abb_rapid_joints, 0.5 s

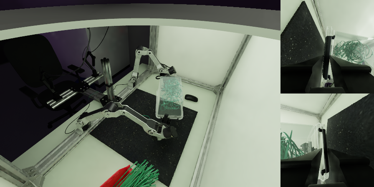R joints 17 143 112 -18 -68 36, 484 26 97, -5 96 -29, 10 -28 -95, 16. L joints 27 100 47 -1 77 -36, 366 280 140, 54 -82 -19, 11 -16 98, 18. Camera 632 -569 820, -41 65 -64, 85 53 0
T_ROB_R: MoveAbsJ [17.0,143.3,112.0,-18.1,-68.1,36.0], vmax, fine, tool0;
T_ROB_R: g_MoveTo 15.5;
T_ROB_L: MoveAbsJ [26.9,100.2,47.3,-1.5,76.9,-35.7], vmax, fine, tool0;
T_ROB_L: g_MoveTo 18.1;

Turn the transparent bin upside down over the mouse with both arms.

T_ROB_R: MoveAbsJ [20.6,162.4,147.3,-39.0,-66.2,29.3], vmax, fine, tool0;
T_ROB_R: g_MoveTo 44.7;
T_ROB_L: MoveAbsJ [28.8,103.3,50.7,-2.2,75.5,-34.5], vmax, fine, tool0;
T_ROB_L: g_MoveTo 0.0;
